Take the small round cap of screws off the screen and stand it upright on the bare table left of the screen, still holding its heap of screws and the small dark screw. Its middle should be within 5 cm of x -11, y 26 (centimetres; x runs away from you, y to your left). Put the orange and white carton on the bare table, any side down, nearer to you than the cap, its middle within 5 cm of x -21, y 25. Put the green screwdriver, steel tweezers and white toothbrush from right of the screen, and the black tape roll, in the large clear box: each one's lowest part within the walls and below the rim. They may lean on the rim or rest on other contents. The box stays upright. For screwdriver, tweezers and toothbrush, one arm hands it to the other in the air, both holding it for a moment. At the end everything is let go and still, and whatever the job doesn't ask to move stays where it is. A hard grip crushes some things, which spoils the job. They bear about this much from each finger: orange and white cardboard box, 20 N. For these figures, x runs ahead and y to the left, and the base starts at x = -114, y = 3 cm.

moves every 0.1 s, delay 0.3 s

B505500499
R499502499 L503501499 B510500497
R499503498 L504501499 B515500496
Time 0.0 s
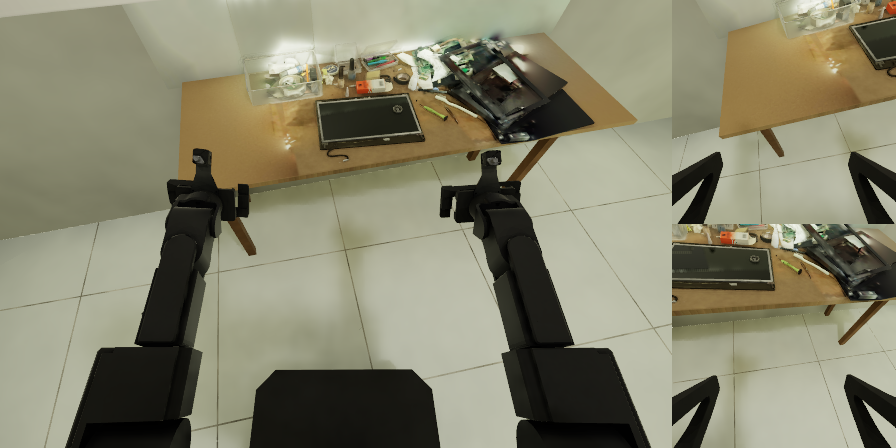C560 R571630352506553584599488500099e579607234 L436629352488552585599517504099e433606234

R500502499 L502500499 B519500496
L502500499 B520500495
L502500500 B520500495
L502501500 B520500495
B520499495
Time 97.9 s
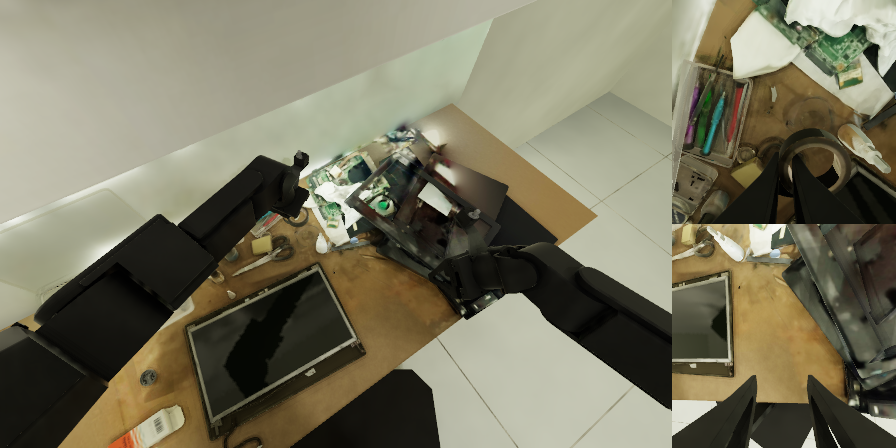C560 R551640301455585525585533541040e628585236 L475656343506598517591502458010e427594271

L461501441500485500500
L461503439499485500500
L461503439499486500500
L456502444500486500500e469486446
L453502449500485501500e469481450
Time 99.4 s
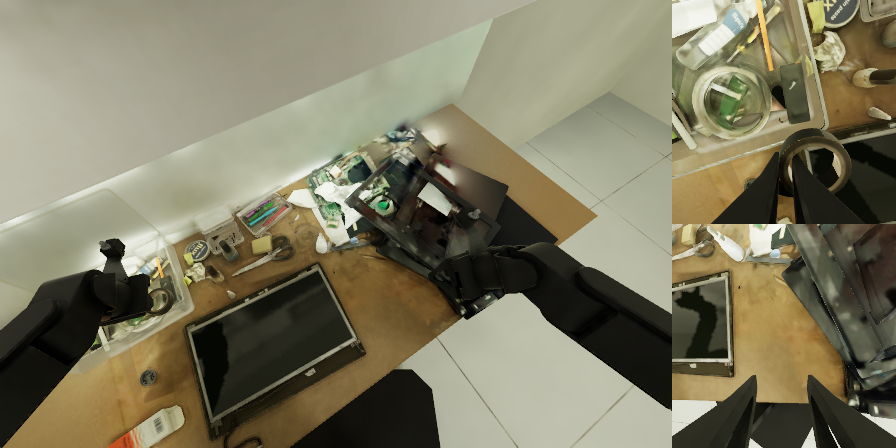C560 R551640301455585525585533541040e628585236 L408653289497598520596497529010e390581211

L435509482497488503500
L442513482496489503500
L460521485497492501500
L470524490498494501500
L484525497499496501500
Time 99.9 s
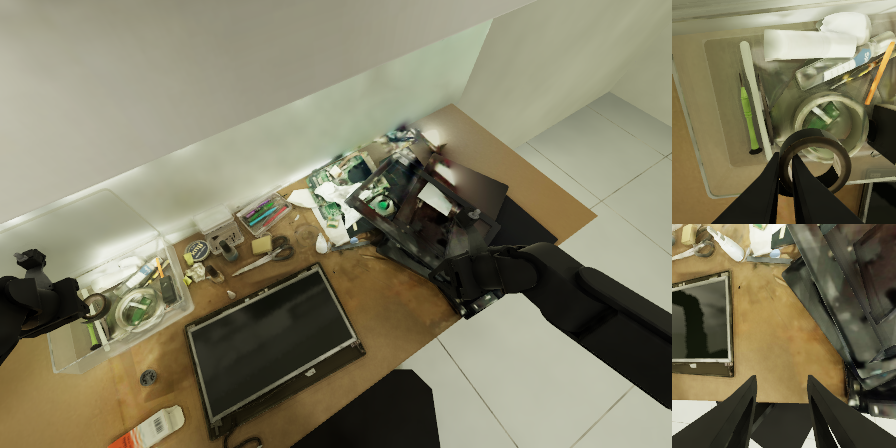C560 R551640301455585525585533541040e628585236 L377656285492598517588498548009e387576207

L493526499
L503527495
L503524493
L500515495
L499510497
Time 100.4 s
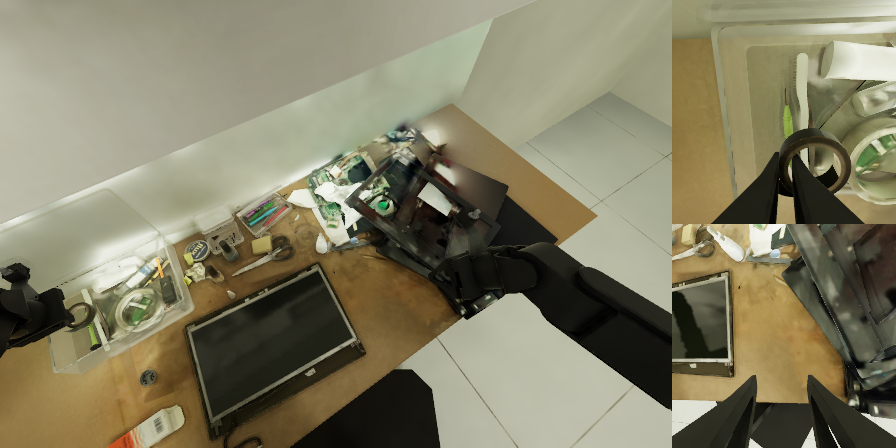C560 R551640301455585525585533541040e628585236 L366665283489598516584500554009e388578211

L501506499
L502505498
L503503498
L502503498
L503503498
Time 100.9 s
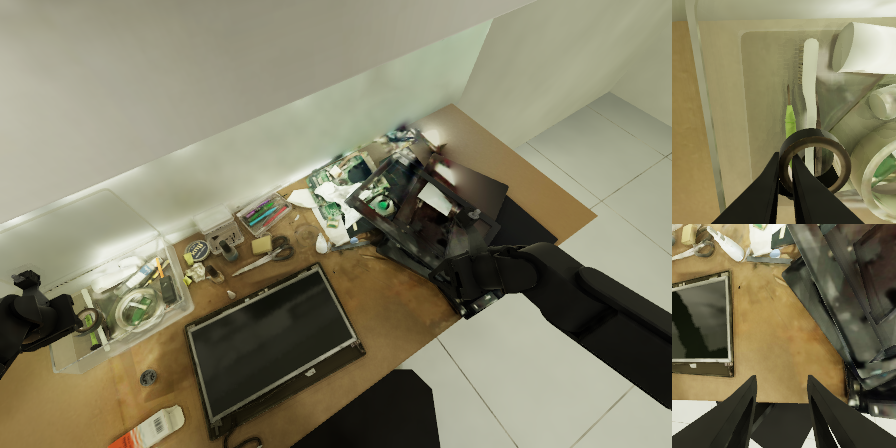C560 R551640301455585525585533541040e628585236 L366670282489598515584501554009e389580213

L503503498
L502503499
L501502499
hold
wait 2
L500500499500500500514
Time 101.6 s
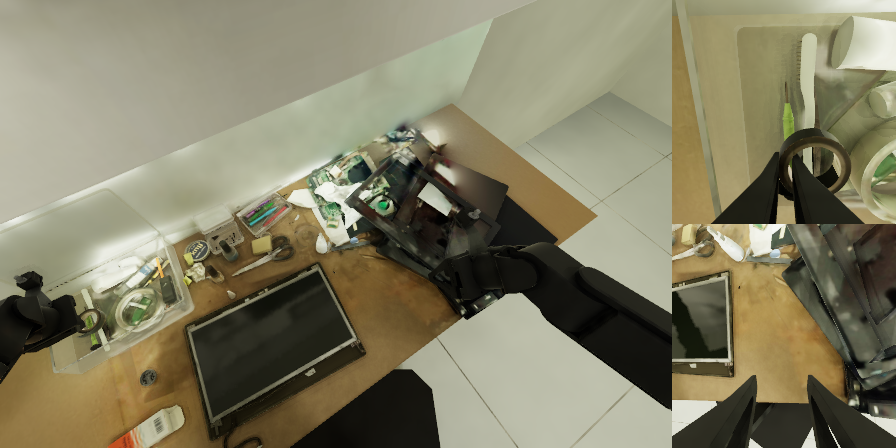C560 R551640301455585525585533541040e628585236 L367671282490598515584500554009e389580212

L500500500500500499513
L500493500500500499509
L499487500
L499474498501502501500
L500464495502504501500
L498455485503509503500
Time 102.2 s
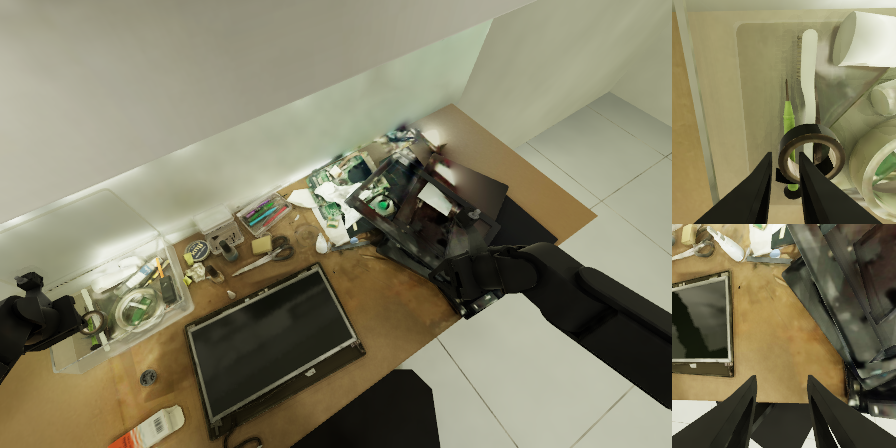C560 R551640301455585525585533541040e628585236 L367671282490599514584500555020e389580211

L499450483506513504500
L507454476508519504500
L513459472510523505500
L514466468509523504500
L514471470508522504500
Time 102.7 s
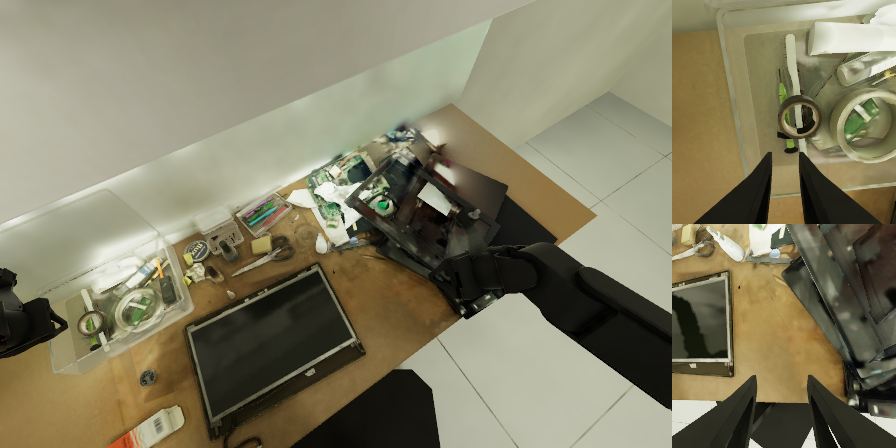C560 R551640301455585525585533541040e628585236 L370654277491597523590498544020e385569200

L509475478506518504500e500469474
L508480483504515503500
L504487493503508502500
L503496493
L503498498
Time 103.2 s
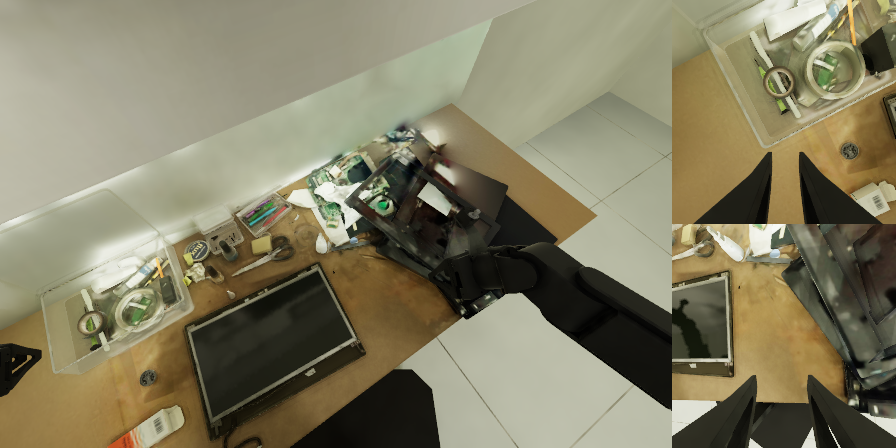C560 R551640301455585525585533541040e628585236 L376640265496590543600500507020e384552182

L502498498
L502498498
L502498498
L501498498
hold
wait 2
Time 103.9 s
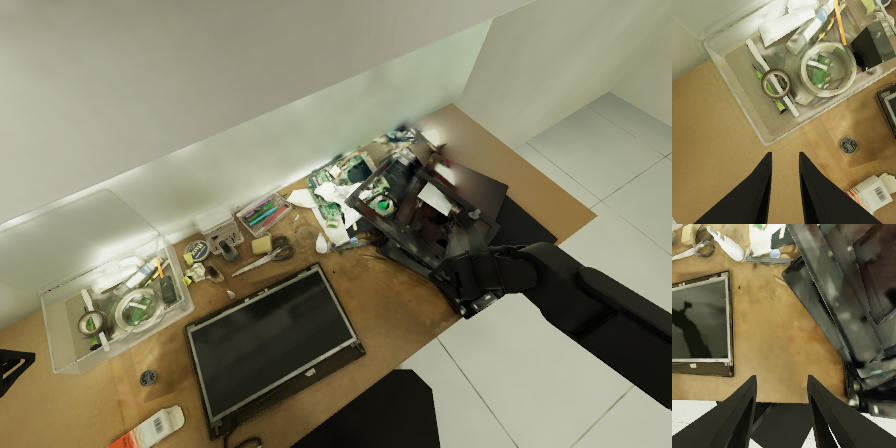C560 R551640301455585525585533541040e628585236 L377639263497591542600501506020e384550180

hold
hold
hold
hold
hold
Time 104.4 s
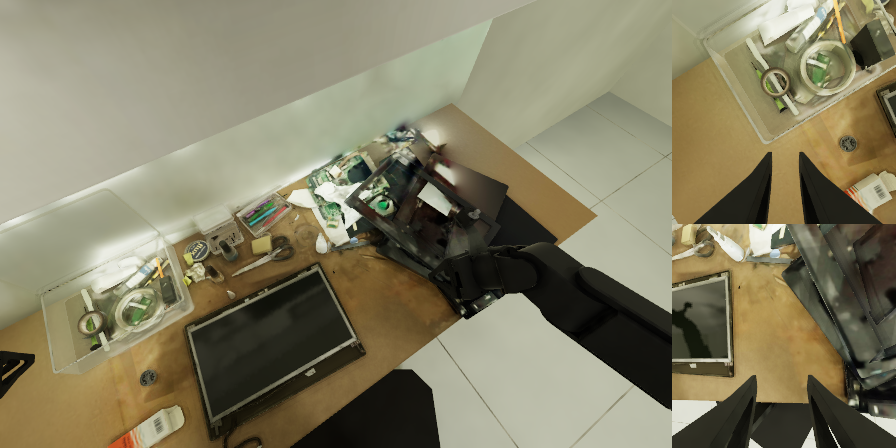C560 R551640301455585525585533541040e628585236 L377639263497591542600501505020e384549180

hold
hold
hold
hold
hold
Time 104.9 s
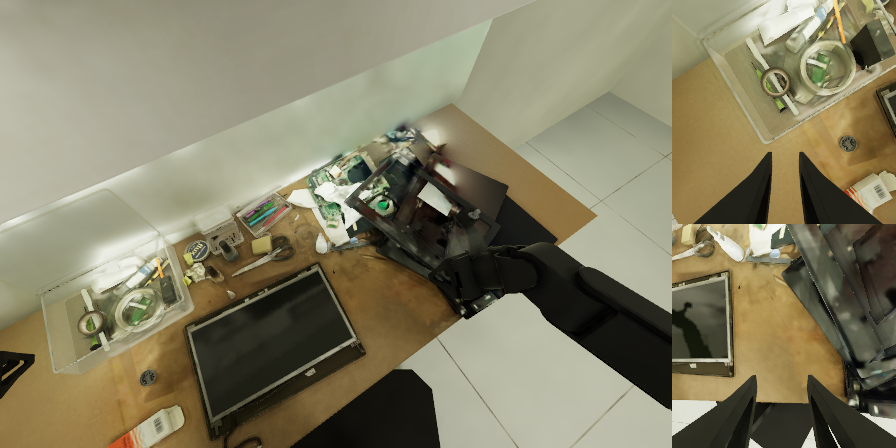C560 R551640301455585525585533541040e628585236 L377639263497591542600501505020e384549180

hold
hold
hold
hold
hold
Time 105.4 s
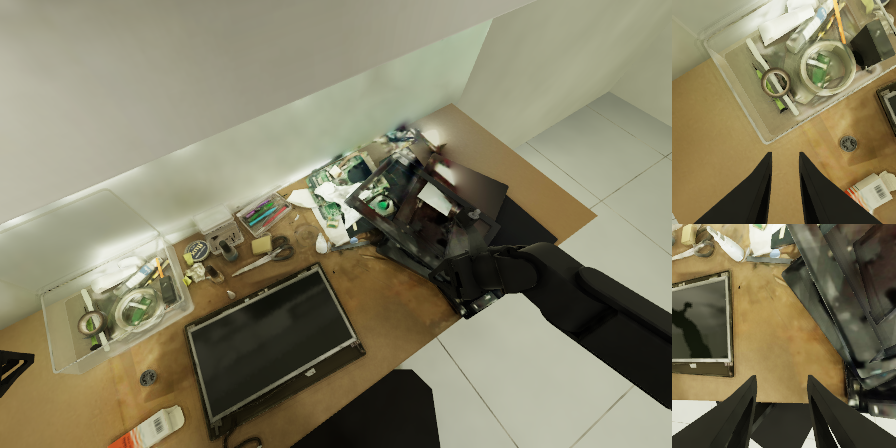C560 R551640301455585525585533541040e628585236 L377639263497591542600501505020e384549180

done
